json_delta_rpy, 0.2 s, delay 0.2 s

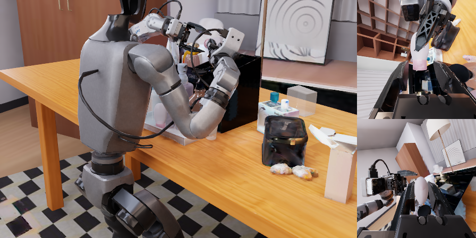R 299 -44 298, 50 82 28, 82 -35 -45, 26. L 296 -4 296, 47 -85 -25, -45 2 -89, 50. Camera -593 -972 530, 59 73 -35, 78 -63 1

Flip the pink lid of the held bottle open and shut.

{"right": {"position": {"x": -7.2, "y": -3.4, "z": -6.1}, "rotation": {"roll": -5.1, "pitch": -0.4, "yaw": 2.1}, "grip": 0.16}, "left": {"position": {"x": 1.9, "y": 8.6, "z": 2.2}, "rotation": {"roll": -1.3, "pitch": 1.1, "yaw": 1.3}}}
